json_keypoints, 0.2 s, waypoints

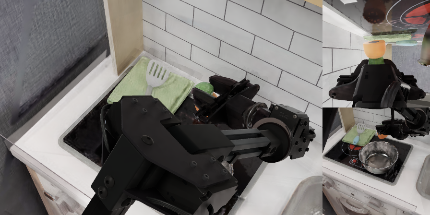R 405 44 65, 22 91 -35, -97 23 0, 25. Camera 37 -147 582, 47 35 -81, 60 -80 0
{"arm": {"points": [378.4, -65.2, 107.1, 426.8, 38.6, 64.9, 382.7, 49.2, 64.7]}}

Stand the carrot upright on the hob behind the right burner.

{"arm": {"points": [378.4, -66.0, 104.5, 414.8, 40.7, 62.1, 395.3, 45.4, 62.1]}}
